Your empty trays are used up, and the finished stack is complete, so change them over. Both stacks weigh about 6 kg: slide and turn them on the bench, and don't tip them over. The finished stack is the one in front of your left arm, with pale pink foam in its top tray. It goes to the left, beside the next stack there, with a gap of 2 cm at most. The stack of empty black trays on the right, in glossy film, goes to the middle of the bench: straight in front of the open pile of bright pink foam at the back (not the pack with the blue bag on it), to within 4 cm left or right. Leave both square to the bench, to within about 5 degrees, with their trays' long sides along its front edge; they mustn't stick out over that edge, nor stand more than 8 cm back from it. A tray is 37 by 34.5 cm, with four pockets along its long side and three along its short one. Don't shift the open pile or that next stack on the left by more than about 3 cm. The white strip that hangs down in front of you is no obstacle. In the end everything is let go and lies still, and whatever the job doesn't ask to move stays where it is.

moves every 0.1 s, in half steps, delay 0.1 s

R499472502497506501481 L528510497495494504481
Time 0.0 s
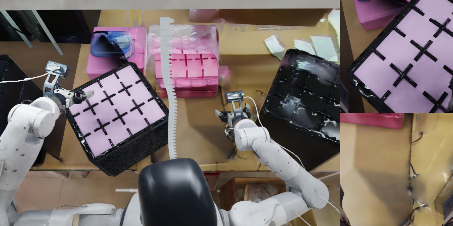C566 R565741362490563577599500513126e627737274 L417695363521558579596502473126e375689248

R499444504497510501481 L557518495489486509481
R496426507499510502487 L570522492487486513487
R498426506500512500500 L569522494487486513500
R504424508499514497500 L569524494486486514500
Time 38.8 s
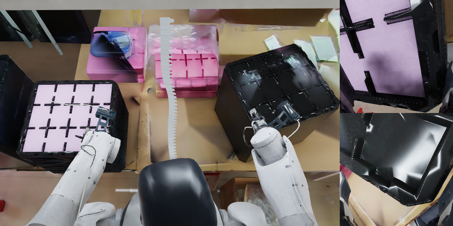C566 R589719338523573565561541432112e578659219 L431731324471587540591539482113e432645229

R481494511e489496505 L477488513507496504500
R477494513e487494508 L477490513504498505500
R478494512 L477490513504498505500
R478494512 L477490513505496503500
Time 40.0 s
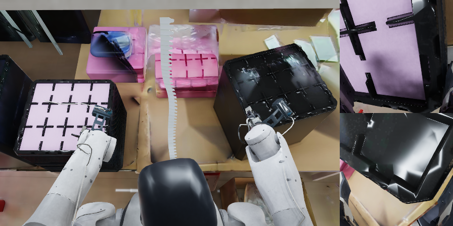C566 R584719340523573564560541432112e575657222 L428731326471586541590539483113e431646229

R482494509 L478490512504496505500
R484494509 L479490510504496505500
R484494509 L482490509504498505500
R484494509 L482490509504498505500
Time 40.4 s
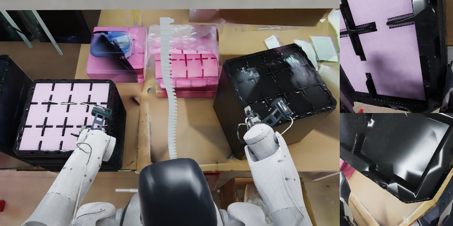C566 R584719340523573564561541432112e574657222 L427731326471586541590539483113e431645229

R484494509 L482490509504496505500
R484494509 L482490509505496503500
R487494508 L482490509505496503500
R487494508 L483490508505496503500
R486494507 L483490508504496505500
R486494507 L483490508504496505500
R487494508 L483490508504496505500
R487494508 L483490508504496505500
R486494507 L483490508504496505500
R491494503 L482490509505498503500
R496496499502498501500 L481490511505498503500
R501494496 L481490511504496505500
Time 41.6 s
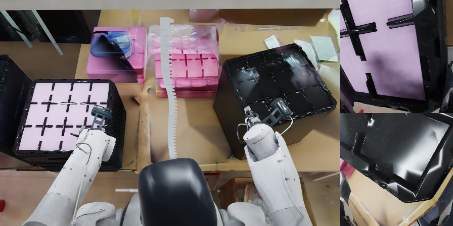C566 R584719340523573565561541432111e574657222 L427731327471586541590539482113e431645230

R504492493 L479490513504496505500
R507482493502502501500 L478490514504496505500
R508476491 L478490514504496505500
R509462494501502498514 L477490513505498503500
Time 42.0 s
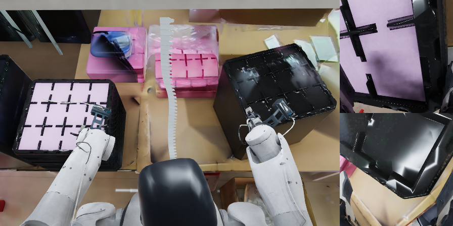C566 R584717339522573565561542432108e575658220 L426731327470586541590539483113e431645230

R511456495e483502489 L477490513505498503500
R516456501503498499496e488502492 L477488513504496505500
R527460506503496499488 L478488512504496505500
R538470511503492499491 L477490513504496505500
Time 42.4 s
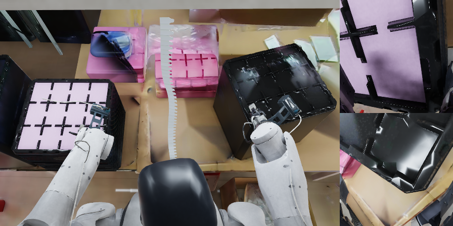C566 R587710338522572565562541433114e574658218 L425731328471586541590539482113e430645231

R547478517504488498500 L477490513504496505500
R558492522504484498500 L477490513504498505500
R567500526504482498500 L477490513505498503500
R545504516502490501500 L478490512505496503500
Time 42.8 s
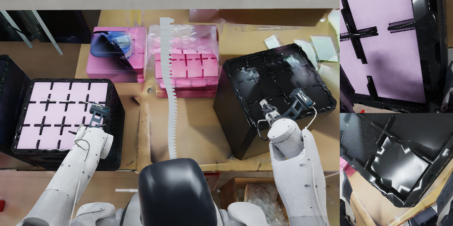C566 R597706342517570569570541442109e582660219 L425731329471586541590539482113e430645231

R545504516502490501500 L478488512504496505500
R557502523504482498500 L477488513504496505500
R547504517502488501500 L478488514504496505500
R547504517502488501500 L477488513504496505500
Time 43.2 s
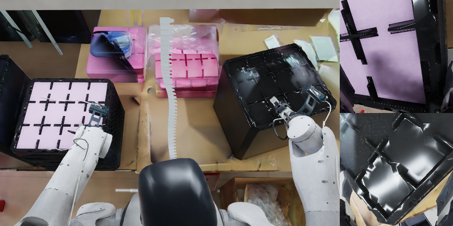C566 R606706346511569572576541450109e590662222 L424731329471586541590539482113e430645232

R558502525505482496500 L477488513505496503500
R549506516503490499500 L478488512505498503500
R547506517503490499500e544520517 L479488513504498505500
R558502525504482498500e554526524 L478488514506496506500
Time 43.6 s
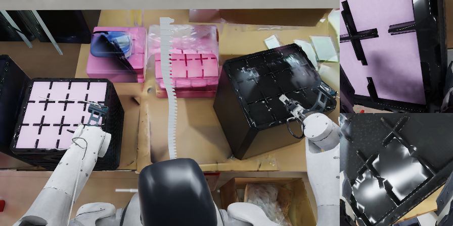C566 R616706350504567574582540459109e597664226 L423731329471587541590539482113e430645232

R548504518502488501500 L479488513506496506500
R550502519503490499500 L479488513505496503500
R557502523505484496500 L477488513505496503500
R549506516503490499500 L477488513504496505500
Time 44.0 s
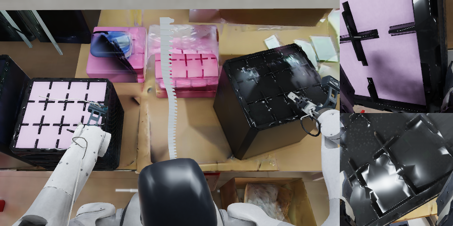C566 R625707354497565576587539470109e605668231 L423731330471586541590539482113e430645233

R548504518501488498500 L478488514506498506500
R558502525503482495500 L478488514506498506500
R549502521504490498500 L479490513505496503500
R547502520503490499500e535530533 L478490512505496503500
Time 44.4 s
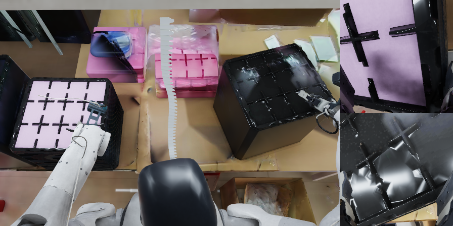C566 R636707358490564576590538480109e612672237 L423731331471586541590539482113e429645233

R557500523504482498500e543540548 L477490513505496503500
R547502520504488501500 L478488512504496505500
R544500520504490498500 L478488512504496505500
R543498522503486495500 L478488512504498505500
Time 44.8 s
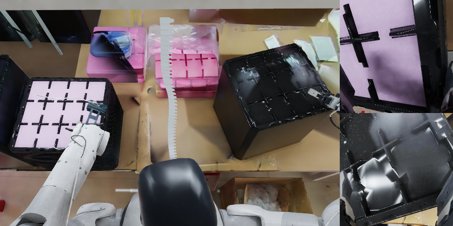C566 R645707362482562576593537491109e618678246 L422731331471586541590539482113e429645234

R549502521502488497500 L477490513504498505500
R527502513503494499500 L478490512504496505500
R524500511503496499500 L478490512505496503500
R522500510503492499500 L479488510505496503500
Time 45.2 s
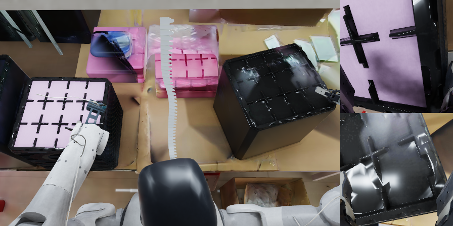C566 R652708364479562576594535497109e621682253 L422731332471586541590539482113e429645234

R524502511501494498500 L479488510504496505500
R519502511500496500500 L479488510504496505500
R514500507 L479488510504496505500
R514502507503498499500 L481488511504496505500
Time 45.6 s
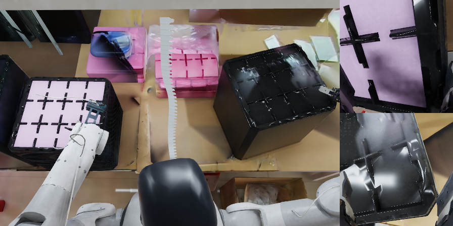C566 R656708366476561575594535502109e621685260 L421731332471586541590539482113e429645234

R513500506503496499500 L481488511504496505500
R513500506500496500500 L481488511505496503500
R513500506501496498500 L481490511505496503500
R508502506 L481490511505496503500
